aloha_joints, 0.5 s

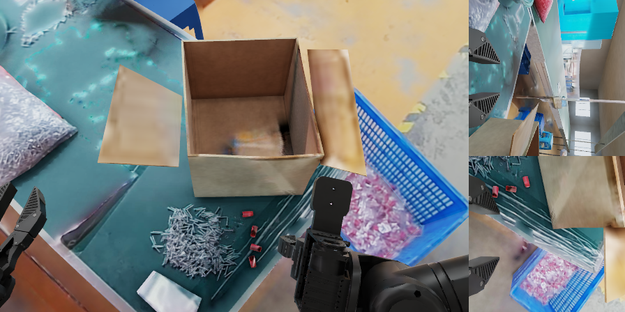R joints -105 -52 125 -150 -141 -28 -81, 331 -151 130, 37 -9 -92, -19 -98 2, 59. L joints 50 22 37 -149 42 18 -8, 385 327 238, 98 -16 -15, -16 -99 2, 40. Camera 164 -3 863, 43 -1 -90, 1 -100 2
[0.873, 0.387, 0.647, -2.594, 0.731, 0.309, -0.140, 0.37, -1.836, -0.906, 2.182, -2.625, -2.468, -0.486, -1.407, 0.55]

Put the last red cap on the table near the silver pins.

done
